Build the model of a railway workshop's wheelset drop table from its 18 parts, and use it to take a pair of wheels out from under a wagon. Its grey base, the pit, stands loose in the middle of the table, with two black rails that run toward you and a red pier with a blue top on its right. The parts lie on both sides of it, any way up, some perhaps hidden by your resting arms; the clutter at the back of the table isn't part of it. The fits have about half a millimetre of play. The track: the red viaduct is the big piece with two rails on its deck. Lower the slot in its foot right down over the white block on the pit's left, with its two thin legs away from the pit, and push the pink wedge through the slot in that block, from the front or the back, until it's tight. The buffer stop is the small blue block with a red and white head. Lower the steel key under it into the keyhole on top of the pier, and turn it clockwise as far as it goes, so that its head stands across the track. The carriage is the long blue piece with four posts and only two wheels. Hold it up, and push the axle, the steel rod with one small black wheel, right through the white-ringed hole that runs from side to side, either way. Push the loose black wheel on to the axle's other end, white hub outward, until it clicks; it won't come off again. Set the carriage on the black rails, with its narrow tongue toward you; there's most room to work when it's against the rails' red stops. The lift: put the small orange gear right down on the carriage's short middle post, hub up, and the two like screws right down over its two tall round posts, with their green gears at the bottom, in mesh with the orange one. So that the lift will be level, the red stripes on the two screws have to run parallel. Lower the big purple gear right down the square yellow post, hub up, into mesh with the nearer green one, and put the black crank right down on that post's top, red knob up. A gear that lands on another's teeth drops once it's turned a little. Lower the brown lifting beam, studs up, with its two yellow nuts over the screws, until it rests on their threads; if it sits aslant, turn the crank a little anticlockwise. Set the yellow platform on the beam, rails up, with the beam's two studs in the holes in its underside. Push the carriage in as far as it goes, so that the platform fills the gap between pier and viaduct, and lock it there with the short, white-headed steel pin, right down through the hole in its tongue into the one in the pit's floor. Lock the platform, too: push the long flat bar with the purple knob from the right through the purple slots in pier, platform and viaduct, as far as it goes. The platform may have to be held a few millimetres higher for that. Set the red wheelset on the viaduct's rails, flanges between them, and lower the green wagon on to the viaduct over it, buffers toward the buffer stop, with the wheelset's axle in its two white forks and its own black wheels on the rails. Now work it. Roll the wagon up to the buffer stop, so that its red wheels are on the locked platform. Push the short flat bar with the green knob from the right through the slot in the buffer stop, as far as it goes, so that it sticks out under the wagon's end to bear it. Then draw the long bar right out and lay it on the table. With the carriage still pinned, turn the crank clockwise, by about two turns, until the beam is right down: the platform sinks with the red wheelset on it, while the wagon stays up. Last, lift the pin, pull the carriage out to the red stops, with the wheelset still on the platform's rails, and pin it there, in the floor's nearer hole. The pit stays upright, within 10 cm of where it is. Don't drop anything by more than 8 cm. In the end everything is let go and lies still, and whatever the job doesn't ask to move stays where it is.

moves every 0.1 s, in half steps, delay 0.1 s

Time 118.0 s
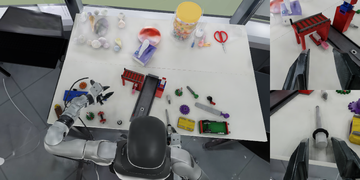C566 R552744299493535593600499508031e578699228 L477708338572537558563500422031e430672272

R501460470
R502452474
R501466486
R500478498
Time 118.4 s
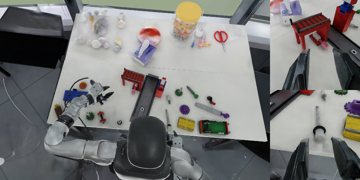C566 R552739293492537593600499508031e580693226 L477708338572537558563500422031e430672272

R500490504
R500494500
hold
hold
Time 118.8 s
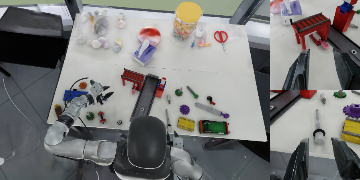C566 R552738293493536593600500508031e580692226 L477708338572537558563500422031e430672272

hold
hold
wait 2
R500500500496500504500
R500502500491500509500
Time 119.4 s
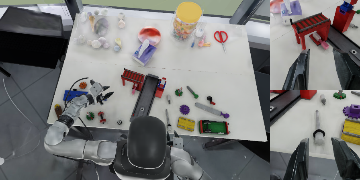C566 R552737293492535593600499508031e581691226 L477708338572537558563500422031e430672272

R502504500482500518500
R502506498476500520500
R504508498474500522500
R504510500474502524500
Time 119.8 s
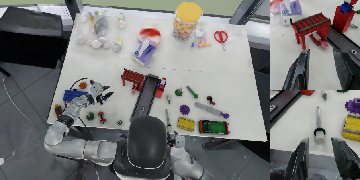C566 R553737293488543589599509509031e584688229 L477708338572537558563500422031e430672272

R506514499474502524500
R506518499472502525500
R504512500481502516500
R502506502493502509500
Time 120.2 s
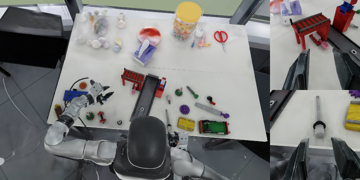C566 R553740292482555581597523506031e587683233 L477708338572537558563500422031e430672272

hold
hold
R504502502
R502502502
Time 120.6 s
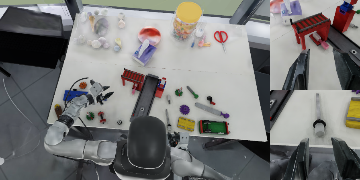C566 R553740292480556580597525506031e588683234 L477708338572537558563500422031e430672272

R502500504
hold
hold
hold
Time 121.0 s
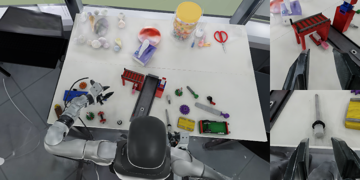C566 R553740293481556581597526505031e588683234 L477708338572537558563500422031e430672272

hold
R497508508
R495516516498498498500
R495516512
R497518506
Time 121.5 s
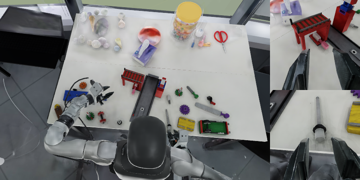C566 R553741295480555581597525507031e588685234 L477708338572537558563500422031e430672272

R497516508
R497514512
R497514510
R498510504
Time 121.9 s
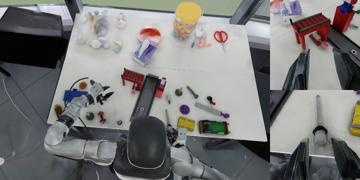C566 R552743298480556581597525507031e587688235 L477708338572537558563500422031e430672272

R498510504
R499510508
R499510508
R500506502
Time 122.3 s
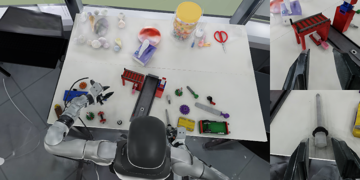C566 R552744299480556580597525507031e587690236 L477708338572537558563500422031e430672272

R500504498
hold
hold
R500500500500502502475
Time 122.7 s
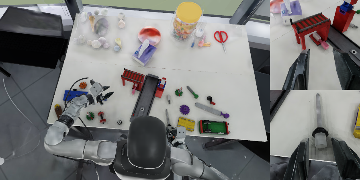C566 R552745299480557580597525506031e587691236 L477708338572537558563500422031e430672272

R500500500500502502475
R500500500500502500488
R500500500500500500492
R500484500500500500492
